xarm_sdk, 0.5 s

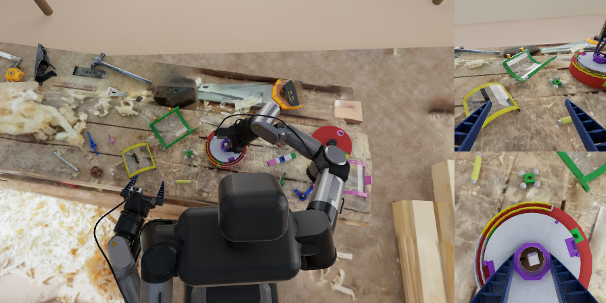R 395 7 72, -3 49 -87, 100 5 -1, 45. L 241 317 130, 92 -26 -28, -27 -96 -1, 101. Camera -14 33 1271, 30 -2 -95, -5 -100 1
right.set_servo_cartesian([395.1, 7.0, 72.4, -179.6, -29.7, 92.8])
right.set_gripper_position(376)
left.set_servo_cartesian([240.7, 316.8, 130.1, -178.9, -73.7, -17.0])
left.set_gripper_position(850)

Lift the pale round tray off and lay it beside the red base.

right.set_servo_cartesian([397.6, 8.8, 109.5, -180.2, -30.0, 93.2])
right.set_gripper_position(0)
